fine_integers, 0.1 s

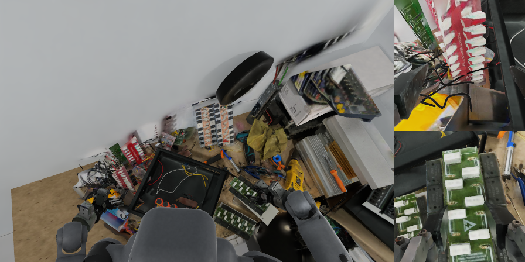R 346 -267 160, 33 47 -82, 83 -56 1, 43. L 301 333 188, 78 -21 -59, -27 -96 -2, 88. Camera 0 -32 1351, 48 2 -88, 8 -100 2
34601,-26714,16011,-24393,-12927,-7748,4287,30120,33308,18798,26851,-3905,13667,8820

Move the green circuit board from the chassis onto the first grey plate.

33974,-29139,13450,-24611,-12448,-7769,0,30120,33308,18798,26851,-3905,13667,8820
